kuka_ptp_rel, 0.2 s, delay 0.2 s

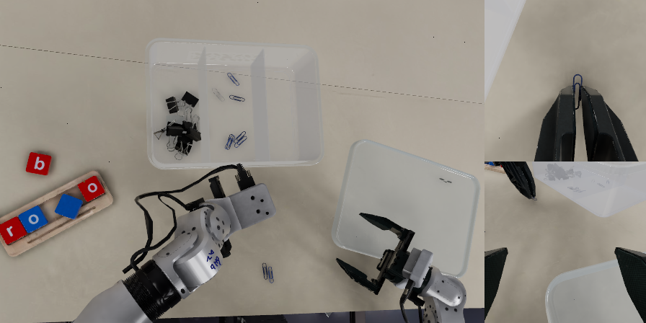R joints -1 -39 -11 -3 28 1 65, 242 -148 56, 51 84 -20, 85 -52 1, 82. L joints -64 50 -55 -4 -49 53 -19, 295 46 21, 21 -52 -83, -92 -38 0, 6. Camera 293 208 700, 11 -25 -96, 0 -97 25

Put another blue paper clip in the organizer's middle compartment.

L: PTP_REL {A1 -2.04, A2 0.20, A3 0.04, A4 1.16, A5 0.10, A6 0.77, A7 -1.76}
L: GRIP(0.0)
